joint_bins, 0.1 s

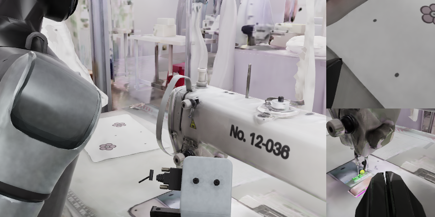R joints 18 -3 -33 -35 21 8 75, 183 -150 107, 71 70 -5, 70 -71 -1, 0. L joints -16 30 59 -29 -25 84 0, 224 420 63, 66 49 -56, 61 -79 2, 81. Camera -81 -429 345, 54 79 -29, 83 -56 0

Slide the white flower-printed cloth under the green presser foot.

128 128 128 128 128 128 128 0 128 127 128 128 128 128 128 255
